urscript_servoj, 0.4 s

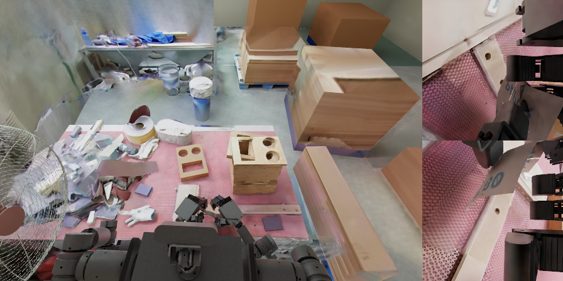R joints -121 90 -129 118 152 -7 16, 333 -85 117, 9 48 -87, -99 -6 -14, 46, tips -59 -63 139, -70 -117 137, -45 -134 135, -6 -90 64. L joints -109 -82 -6 79 -83 52 -133, 340 -8 119, -2 -53 -85, 99 -13 6, 0, tips -58 99 109, -54 107 107, -23 104 98, -11 105 32. Camera -100 -66 1216, 67 3 -74, 5 -100 1
servoj([-2.1121, 1.5631, -2.2523, 2.0606, 2.6489, -0.1174, 0.2836]) # right
rq_move(160) # right
set_thumb([-0.059, -0.063, 0.139]) # right
set_index([-0.070, -0.117, 0.137]) # right
set_middle([-0.045, -0.134, 0.135]) # right
set_ring([-0.006, -0.090, 0.064]) # right
servoj([-1.9044, -1.4266, -0.0996, 1.3810, -1.4507, 0.9131, -2.3160]) # left
rq_move(255) # left
set_thumb([-0.058, 0.099, 0.109]) # left
set_index([-0.054, 0.107, 0.107]) # left
set_middle([-0.023, 0.104, 0.098]) # left
set_ring([-0.011, 0.105, 0.032]) # left

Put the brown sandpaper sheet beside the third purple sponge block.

servoj([-2.1118, 1.5140, -2.2564, 2.1291, 2.6689, -0.0643, 0.2913]) # right
rq_move(38) # right
set_thumb([-0.059, -0.041, 0.149]) # right
set_index([-0.088, -0.149, 0.147]) # right
set_middle([-0.063, -0.166, 0.144]) # right
servoj([-1.9101, -1.3844, -0.1035, 1.4550, -1.4835, 0.9062, -2.2763]) # left
set_middle([-0.023, 0.105, 0.098]) # left
